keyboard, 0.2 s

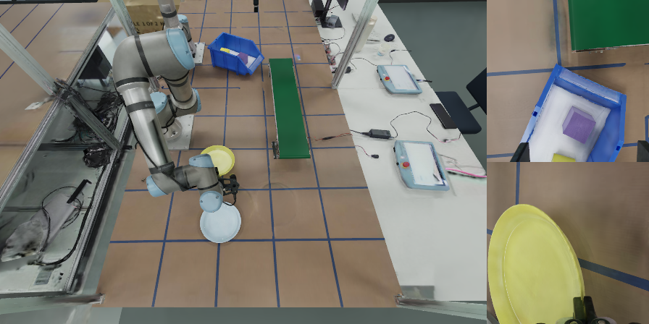R -140 906 439, -7 74 66, 8 67 -74, 4. L 62 603 1336, 3 100 -2, -6 -2 -100, 88. Camera 967, -1 87 50, 100 2 0

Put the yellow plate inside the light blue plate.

R> x4
